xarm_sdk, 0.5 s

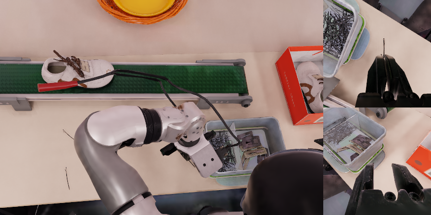R 228 -284 105, 57 58 -58, 71 -71 -2, 26. L 208 32 92, -14 -17 -97, -52 85 -8, 1. Camera -3 195 852, 40 -13 -91, -4 -99 12
right.set_servo_cartesian([228.2, -284.3, 104.5, -178.4, -54.4, 43.8])
right.set_gripper_position(269)
left.set_servo_cartesian([208.4, 31.6, 91.9, -175.6, -12.3, -149.5])
left.set_gripper_position(12)

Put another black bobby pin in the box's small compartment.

right.set_servo_cartesian([228.3, -284.3, 104.4, -178.5, -54.4, 43.8])
right.set_gripper_position(268)
left.set_servo_cartesian([213.4, 27.1, 97.9, -174.9, -12.3, -148.2])
left.set_gripper_position(0)
